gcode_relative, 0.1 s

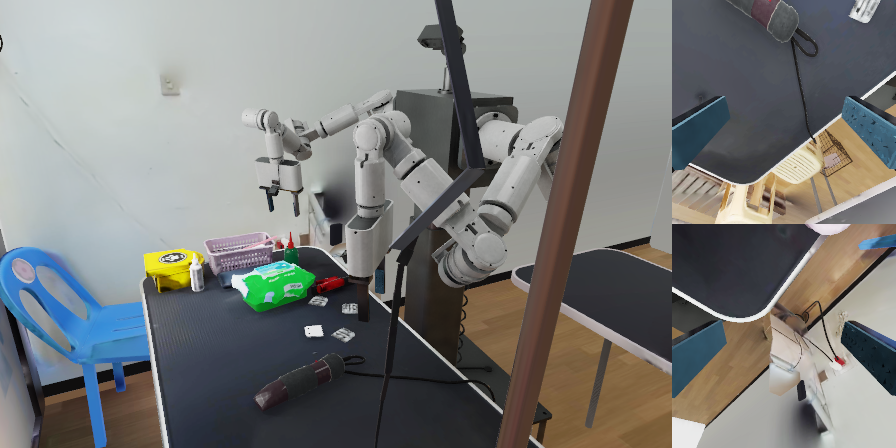R 398 -349 146, -13 -13 -98, 69 -73 1, 94. L 413 424 206, -5 -2 -100, -66 -75 5, 94. Camera 749 1150 653, -32 -88 -34, -94 34 0

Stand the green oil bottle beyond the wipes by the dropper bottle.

T1 G91 G1 X-2.7 Y16.4 Z4.4 A-1.9 B1.5 C8.5 S94.0
